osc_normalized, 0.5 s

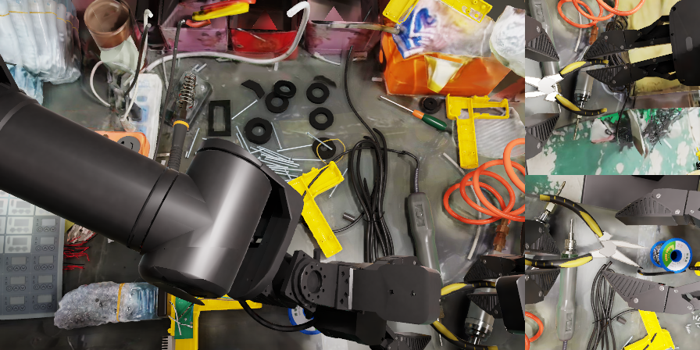R 242 -259 157, 7 20 -98, 98 15 10, 16. L 210 -176 162, 3 -72 -69, -99 7 -12, 62. Camera 161 22 749, 35 2 -94, 5 -100 0

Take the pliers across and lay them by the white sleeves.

[-0.001, 0.089, 0.072, 0.000, 0.000, 0.000, 1.00, -0.002, -0.002, 0.001, -0.002, 0.003, 0.000, -0.16]
